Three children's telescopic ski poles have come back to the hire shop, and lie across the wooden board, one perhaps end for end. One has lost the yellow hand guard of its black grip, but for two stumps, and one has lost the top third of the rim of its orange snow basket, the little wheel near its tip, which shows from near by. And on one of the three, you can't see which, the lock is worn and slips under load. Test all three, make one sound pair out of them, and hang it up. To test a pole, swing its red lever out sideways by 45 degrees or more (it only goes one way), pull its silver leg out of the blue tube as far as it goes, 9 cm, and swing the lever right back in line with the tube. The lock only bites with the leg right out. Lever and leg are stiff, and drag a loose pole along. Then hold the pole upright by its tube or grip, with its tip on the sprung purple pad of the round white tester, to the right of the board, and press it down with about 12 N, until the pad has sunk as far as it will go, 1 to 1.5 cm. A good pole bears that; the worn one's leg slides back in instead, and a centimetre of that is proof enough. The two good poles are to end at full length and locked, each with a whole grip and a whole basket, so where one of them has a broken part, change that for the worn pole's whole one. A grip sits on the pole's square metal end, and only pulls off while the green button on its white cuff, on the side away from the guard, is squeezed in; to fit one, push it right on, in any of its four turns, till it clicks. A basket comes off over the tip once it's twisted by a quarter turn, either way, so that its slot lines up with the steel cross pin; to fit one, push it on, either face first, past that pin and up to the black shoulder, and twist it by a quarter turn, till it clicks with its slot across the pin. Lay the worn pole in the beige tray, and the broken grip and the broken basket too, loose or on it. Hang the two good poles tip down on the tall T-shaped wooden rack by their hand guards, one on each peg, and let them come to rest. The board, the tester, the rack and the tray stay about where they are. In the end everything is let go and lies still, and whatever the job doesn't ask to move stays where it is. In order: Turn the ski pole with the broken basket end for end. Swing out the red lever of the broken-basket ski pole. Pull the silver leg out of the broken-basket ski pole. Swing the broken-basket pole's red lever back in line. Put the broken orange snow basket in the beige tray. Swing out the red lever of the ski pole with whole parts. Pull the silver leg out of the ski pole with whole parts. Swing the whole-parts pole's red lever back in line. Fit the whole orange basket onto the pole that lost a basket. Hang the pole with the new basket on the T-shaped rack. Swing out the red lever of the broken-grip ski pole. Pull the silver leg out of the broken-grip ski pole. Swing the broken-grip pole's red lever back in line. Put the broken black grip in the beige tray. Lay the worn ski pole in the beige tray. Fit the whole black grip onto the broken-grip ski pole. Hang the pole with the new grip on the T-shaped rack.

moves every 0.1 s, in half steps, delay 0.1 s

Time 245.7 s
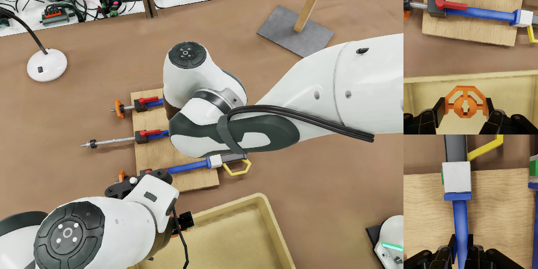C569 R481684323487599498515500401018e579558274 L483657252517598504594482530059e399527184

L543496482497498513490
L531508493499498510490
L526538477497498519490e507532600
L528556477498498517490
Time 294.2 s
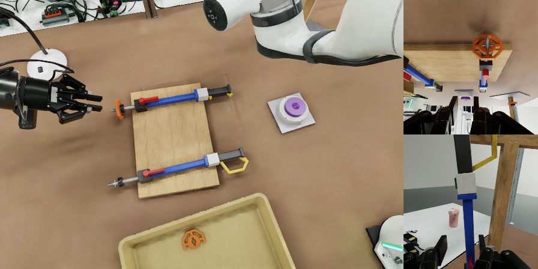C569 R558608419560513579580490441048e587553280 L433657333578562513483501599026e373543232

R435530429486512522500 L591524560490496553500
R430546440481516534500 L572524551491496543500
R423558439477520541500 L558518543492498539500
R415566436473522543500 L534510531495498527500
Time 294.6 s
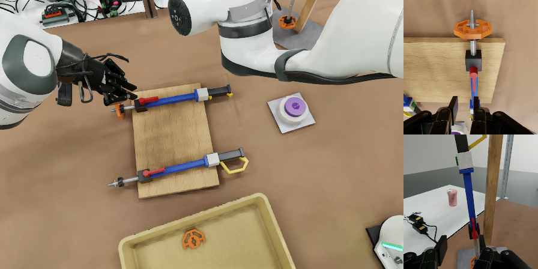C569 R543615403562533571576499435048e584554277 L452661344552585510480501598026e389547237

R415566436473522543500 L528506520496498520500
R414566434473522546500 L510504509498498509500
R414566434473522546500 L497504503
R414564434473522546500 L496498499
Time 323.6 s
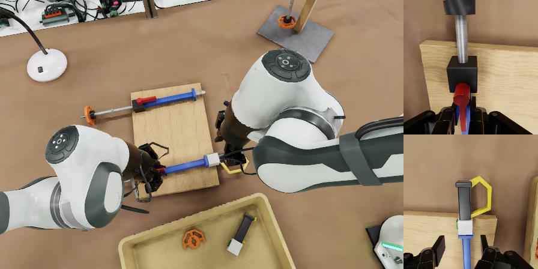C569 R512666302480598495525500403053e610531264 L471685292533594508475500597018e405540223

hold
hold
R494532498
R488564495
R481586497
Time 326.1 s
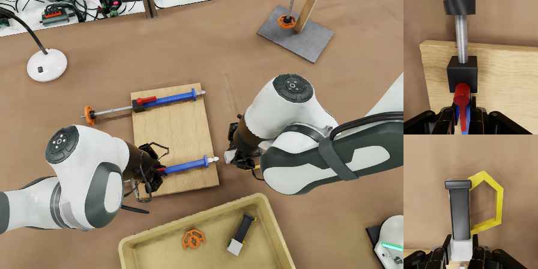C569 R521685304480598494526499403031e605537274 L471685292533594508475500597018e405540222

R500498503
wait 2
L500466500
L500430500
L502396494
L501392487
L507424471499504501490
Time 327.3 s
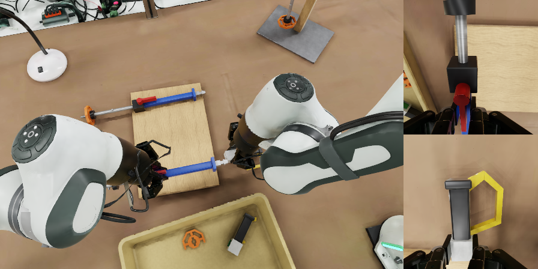C569 R521685304480598494525500403031e605537274 L476662283533594507479500598018e399530204

L553490392501512499490
L560494382501514499490
L557494382500514500490
L557494388500514500490
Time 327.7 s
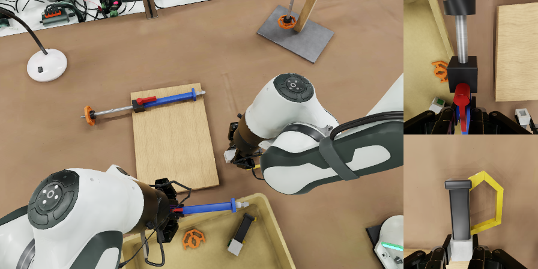C569 R521685304480598494525500403031e605537274 L487661260534594503490500600018e399528196

L557494388501514499490
L554496388501514499490
L552494391500514500490
L544500411500512500490
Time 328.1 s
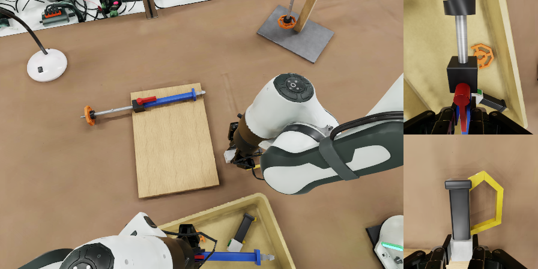C569 R521685304480598494525500403031e605537274 L500662235534594499502500600018e401527191

L538508427500508500490
L527530452501506499490
L521542465
L509564487
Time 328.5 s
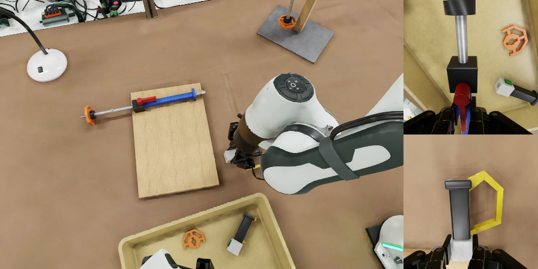C569 R521685304480598494525500403031e605537274 L507666221534594497508500600018e405529192

L504580496
L504584501
L506578502
L506552502
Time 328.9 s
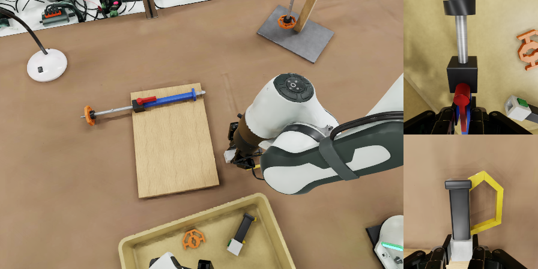C569 R521685304480598494525500403031e605537274 L507683219534594497508500600018e417535201

L503536503
L503512503
hold
L500496500
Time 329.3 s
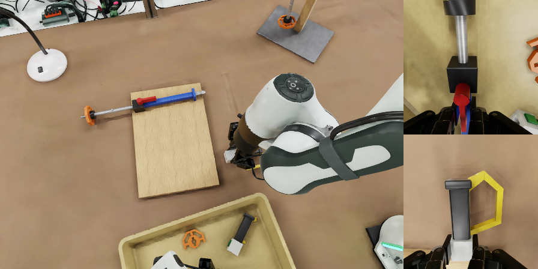C569 R521685304480598494525500403031e605537274 L507690219534594497508500600018e422540207

L500496500
L500496500
L499496501
hold
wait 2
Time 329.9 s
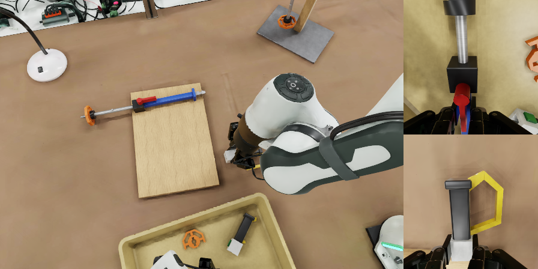C569 R521685304480598494525500403031e605537274 L507689219534594497508500600018e422540207

hold
R493492532 L500498500500502500526
R488486562 L500498500500502500526
R482480602500502500490 L500498500499500501526
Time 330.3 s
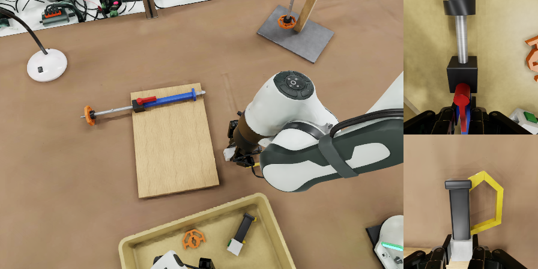C569 R521684308480598495525500403031e605537275 L507689219534594497508500600023e421540207

R478482615 L499498499499500501517
R476490620499502499490 L500466500500500500507
R476498618 L501432501
R474510616499502499490 L499402499
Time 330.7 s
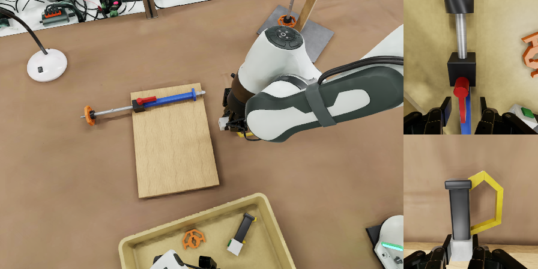C569 R517680331479598495523500403031e604542282 L508685220535594497508500600044e419538204

R477518613 L496400499
R481522593501502499490 L489422512
R483520576 L486442525
R487514550 L480468544500496503500
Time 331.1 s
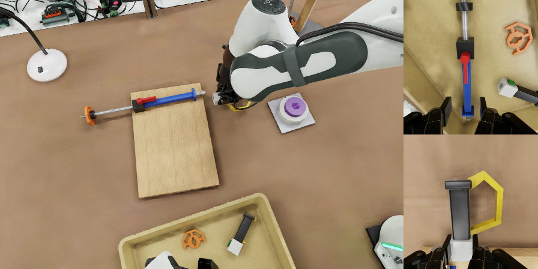C569 R513683353479598496522501402031e600551292 L507666221535594497508500600044e406529192

R492508539 L478480552
R498504520 L466494577500496500500
R500504506 L459500595500494500500
L453502610500494500500
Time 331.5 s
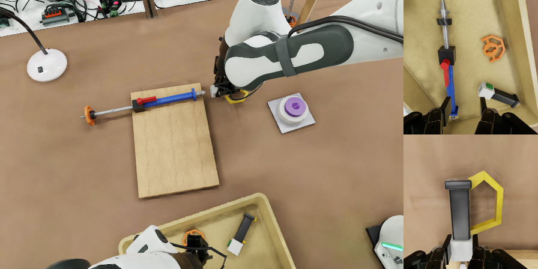C569 R511684359479598496522501402031e598555295 L501662235534594499504500600044e402527192

L456502610499494501500
L456504613497494500500
L454506615500494500500
L454504615500492500500
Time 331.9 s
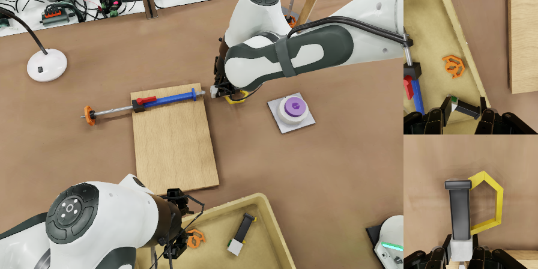C569 R511685359480598496522501402031e598555295 L490662259534594500498500600044e400528198

L456504613500492500500
L453504616500494500500
L453506616500494500500
L454506615499494501500
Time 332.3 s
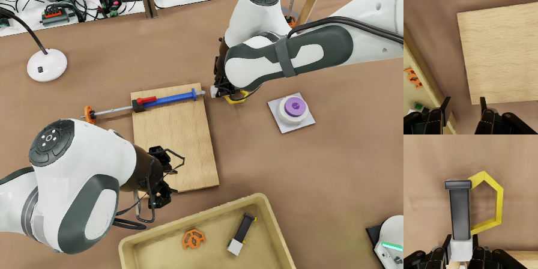C569 R511685359480598496522501402031e598556295 L480663283534594503492500600044e400531207

L456506616499494501500
L455504617499494501500
L453506616500494500500
L454504615500494500500
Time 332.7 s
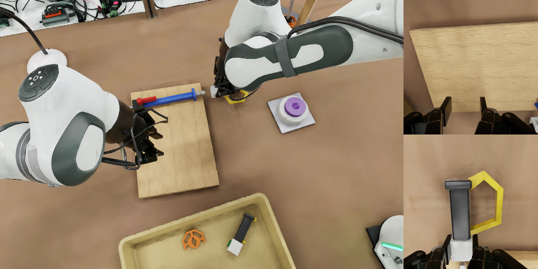C569 R511685359480598496522501402031e598556295 L470663307534594505486500599044e400536218

L453506616500492500500
L456506613499494501500
L457506609499494501500
L467504591
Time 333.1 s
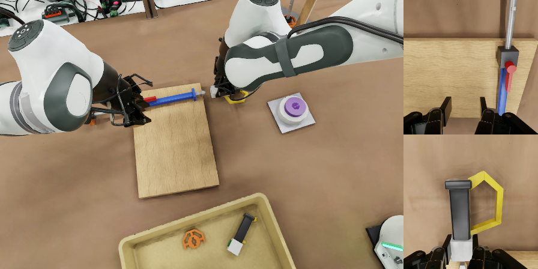C569 R511685359480598496522501402031e598556295 L459664331534594507480500598044e399543230

L470504575500496500500
L480504552
L485504538499498501500
L493502517
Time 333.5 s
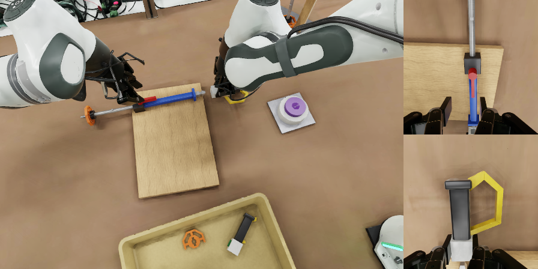C569 R511685359480598496522500402031e598556295 L454664345534594508478500597044e399550237

L498502506
hold
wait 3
L507526504
L517550507
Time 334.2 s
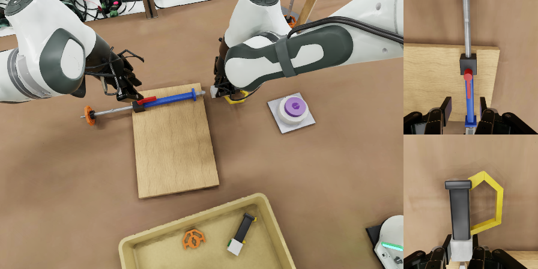C569 R511685359480598496522500402031e598556295 L453665346533594507477500597044e399552239

L525570511
L526566513
L522554509
L520550507
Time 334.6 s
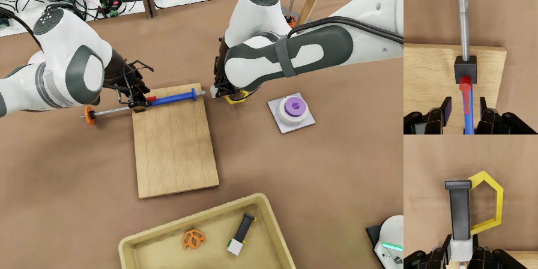C569 R511685359480598496522500402031e598556295 L458678348532594507477500597044e402559244

L516540506
L513530506
L507512504500498497460
L504506504500498497460
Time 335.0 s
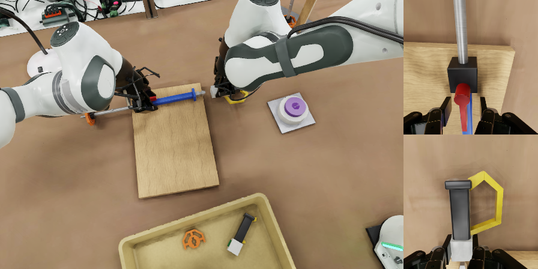C569 R511685359480598496522500402031e598556295 L460685348532594508477500597044e404564246

L501502501500500500460
L501502501500502500469
L501502501500500500479
L500500503500500500481
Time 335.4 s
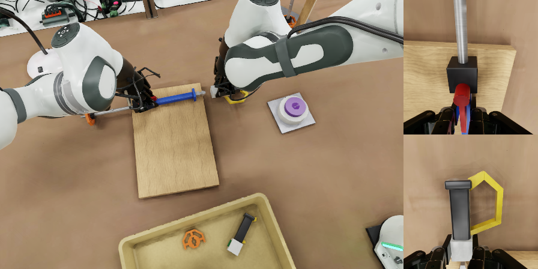C569 R511685359480598496522500402031e598556295 L461686348533594508477500597019e404564247

L500500503500500500481
L500502500500500500481
hold
R483500498
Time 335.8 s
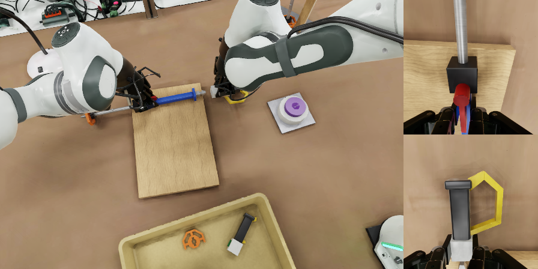C569 R511685359480598496522500402031e598556295 L461686349533594508477500597019e404564247

R467502498
R457504494
R460504494
R466500496
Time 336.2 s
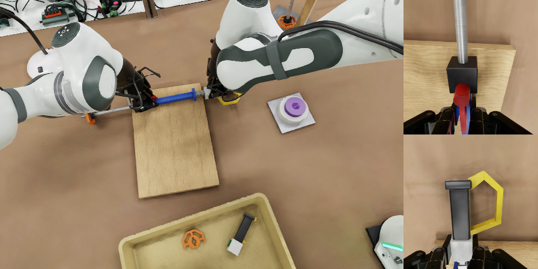C569 R505685358480598496522500402031e595558295 L461686349533594508477500597019e404564247

R461502492
R467504492
R470504492
R474504493
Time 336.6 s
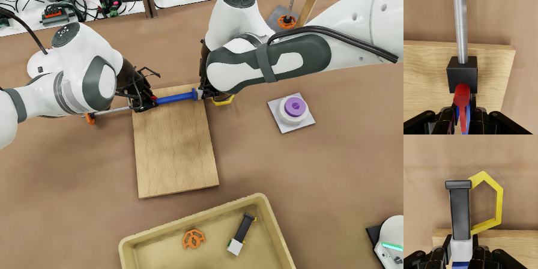C569 R499685357481598496522500402031e592561295 L461686349533594508477500597019e404564247

R483506495
R490506496
R490506496
R490506496
R490506496
R490506496
R490506496
R488506495499500501523
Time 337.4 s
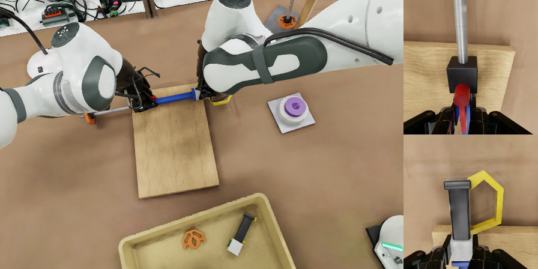C569 R498685357481598496522500402031e591562295 L461686349533594508477500597019e404564247

R488506495499500501523
R465504491500502500523 L503500500500500500531
R447502485500500497516 L503500500500500500531
R434496487502500491507 L501498499500500500531
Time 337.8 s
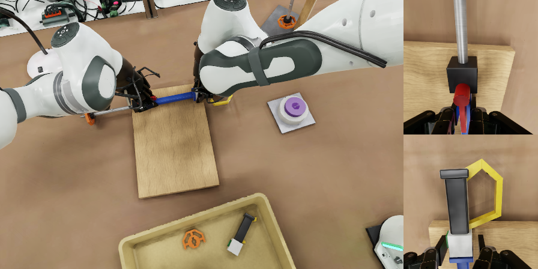C569 R493685355480598496521500402050e589564294 L461686349533594508477500597023e404564247

R436496491502500489500 L499494501500500500522
R442498494502500491500 L486460498500500500512
R447498493501500493500 L476428494
R466498499 L457390488
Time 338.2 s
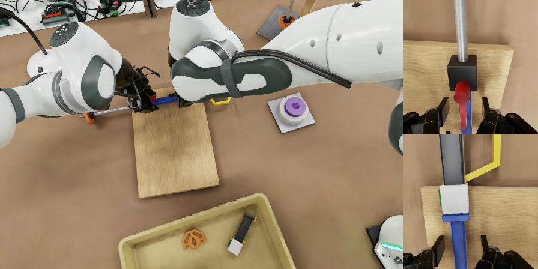C569 R480685352486599496521500402054e581572292 L460682349533594508476500597050e403562245

R473498500501500496500 L448380483499502499500
R487500502503500497460 L438386482
R496500502501500499460 L437396481500502497500
R501498501501500499460 L445414483500502497500
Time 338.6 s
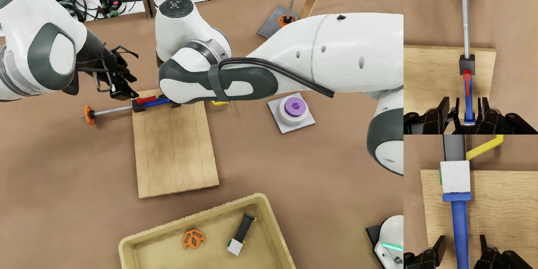C569 R475685352488599497521500402051e577578291 L451661347534594508477500597050e398549237

R501498501500500500460 L455428484500502497500
R501498501500500500467 L470452489
R501496501500500500477 L478464491500502497500
R501498501500500500481 L490482494
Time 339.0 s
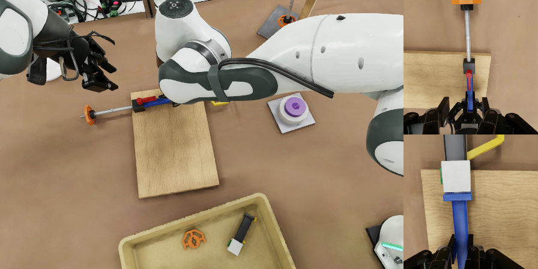C569 R475685352488599497521500402018e577578291 L441645344536593508478500598050e392541230

R501498501500500500481 L494492498
R500498500500500500481
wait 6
R500464500
R503428500
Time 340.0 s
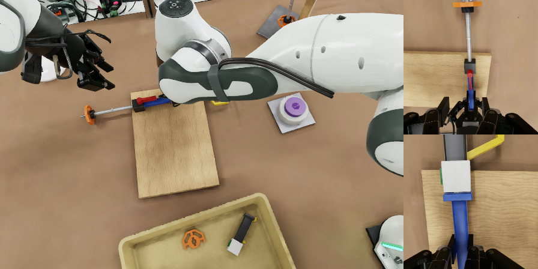C569 R475684352488599497521500402018e577576291 L440644344537593508479500598050e391540229

R519392506504496493490
R533388511506494487490
R549394520512492481490
R558398525511492478490
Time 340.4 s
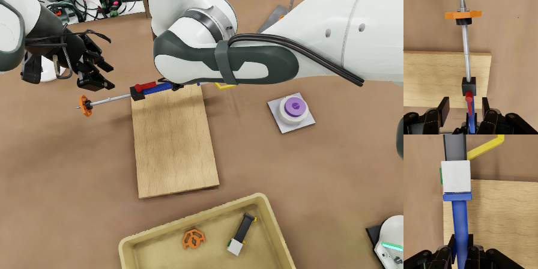C569 R480663354494600500525502403018e580567287 L440644344537593508479500598050e391540229

R570398530514490475490
R571398531515488474490
R577408534518486471490
R584414535518486468490
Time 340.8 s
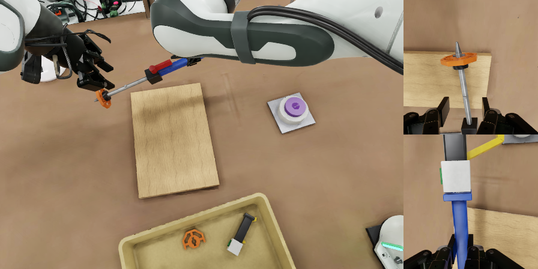C569 R494641360511599511534507406018e584558283 L440644344537593508479500598050e391540229

R592420541521486465490
R595422544523484465490
R596426542523484465490
R599430542522484463490
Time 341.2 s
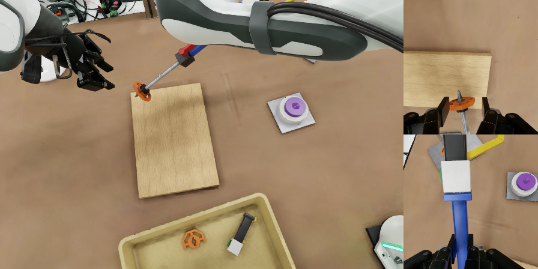C569 R513623368533590527546510412018e587552278 L440644344537593508479500598050e391540229

R602430545522482463490
R602430545523482462490
R602434542523482462490
R602434545525482460490
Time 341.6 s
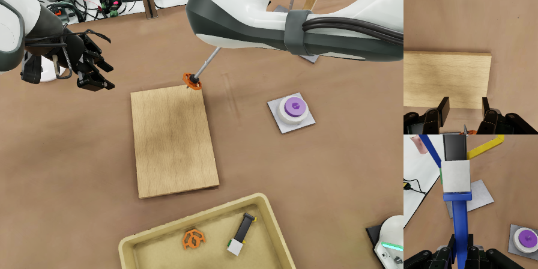C569 R535608377551573545559508420018e593543273 L440644344537593508479500598050e391540229

R602442548526480462490
R605446548526480462490
R598464544523480465490
R587478540522482466490
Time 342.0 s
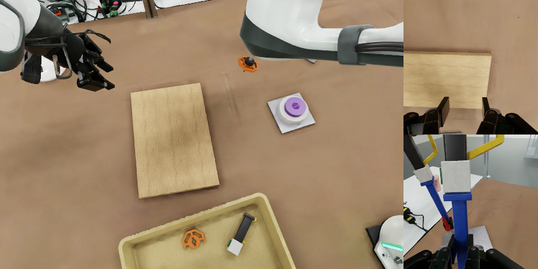C569 R557597387561548563571502429018e603536268 L440644344537593508479500598050e391540229

R577506537519482469490
R574522537519484469490
R566534534517484475490
R557534529517486478490
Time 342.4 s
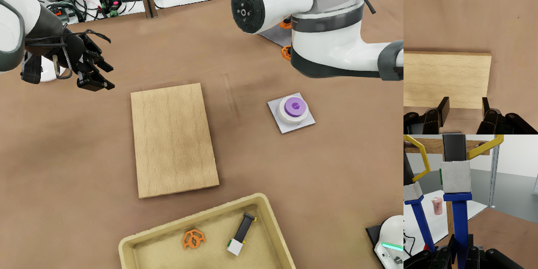C569 R575599394562525574578493437018e609532266 L440644344537593508479500598050e391540229

R538524520512490484490
R525514517511492488490
R503502511505494494490
R496498507
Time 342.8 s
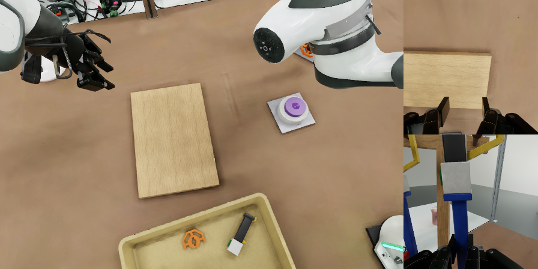C569 R583604397560514579580489441018e610532267 L440644344537593508479500598050e391540229

R493496505
R495494503
R495496503
R495496503
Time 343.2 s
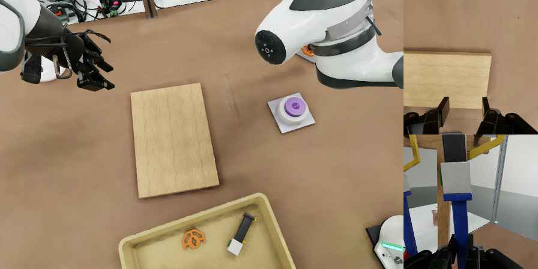C569 R584604398559513579580489442018e610532267 L440644344537593508479500598050e391540229

R495496503
hold
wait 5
R516500515
R530498529
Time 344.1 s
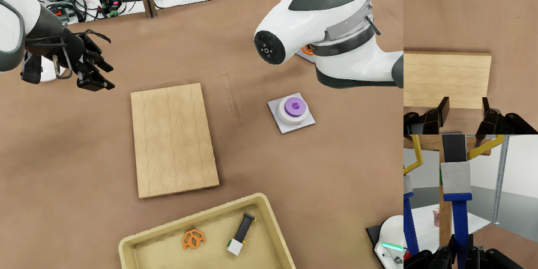C569 R583604398559513580581489442018e610532267 L440644344537593508479500598050e391540229

R538500545
R534502549
R530506545
R528508544
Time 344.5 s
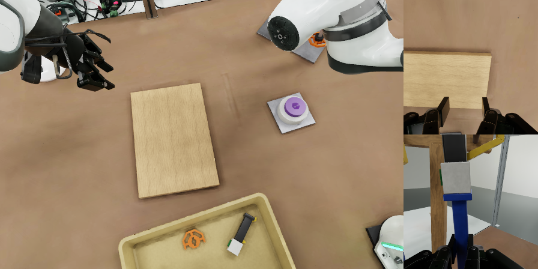C569 R591604407559512580581489442018e611533270 L440644344537593508479500598050e391540229

R520516529
R515524516
R507530501
R507530498
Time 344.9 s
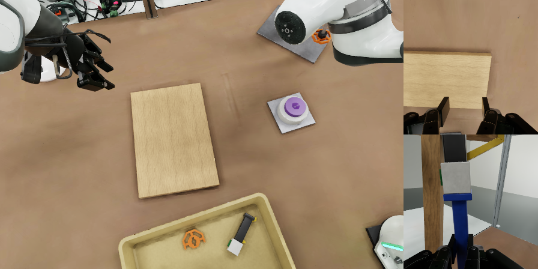C569 R595608412559512580581489442018e610535273 L440644344537593508479500598050e391540229

R504516498
R501504501
hold
hold
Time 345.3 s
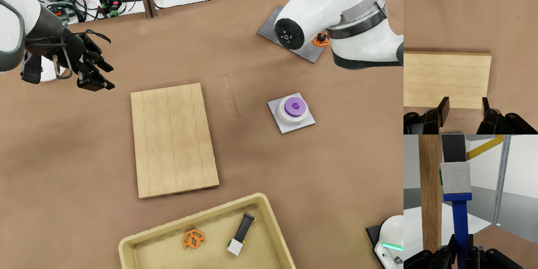C569 R596610412559512580581489442018e609535274 L440644344537593508479500598050e391540229

hold
hold
R500500497500498500529
R500500497500500500529
R498500496500500500529
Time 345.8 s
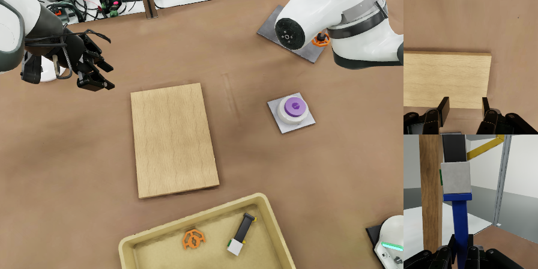C569 R596610412559512580581489442022e609535274 L440644344537593508479500598050e391540229

R498502496500500500521
R484502475500500500512
R471496458
R456494435
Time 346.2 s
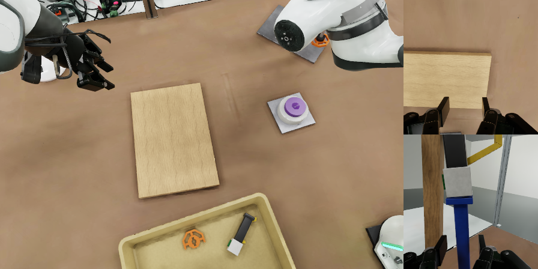C569 R593610410558512580581489443048e609535273 L440644344537593508479500598050e391540229

R455492430
R462496440
R469496451
R480500466
